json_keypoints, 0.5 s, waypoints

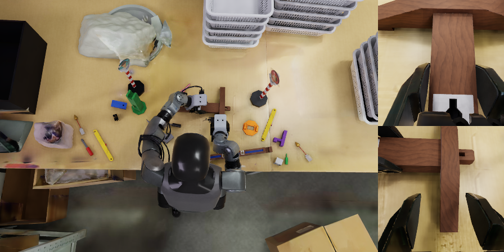R 264 -99 59, 72 -1 -70, 5 -100 7, 49. L 334 -30 29, 3 -75 -66, -100 -4 0, 44. Camera -48 9 1340, 21 2 -98, 10 -100 0
{"right": {"points": [177.8, -97.6, 142.3, 262.1, -65.0, 56.3, 265.4, -133.2, 60.9]}, "left": {"points": [330.2, 60.8, 108.1, 302.0, -31.0, 29.4, 365.9, -28.3, 29.3]}}

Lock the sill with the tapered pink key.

{"right": {"points": [177.8, -97.6, 142.3, 262.1, -64.3, 56.3, 265.5, -133.8, 61.0]}, "left": {"points": [330.9, 61.5, 106.7, 289.5, -30.8, 28.2, 378.3, -27.1, 27.5]}}
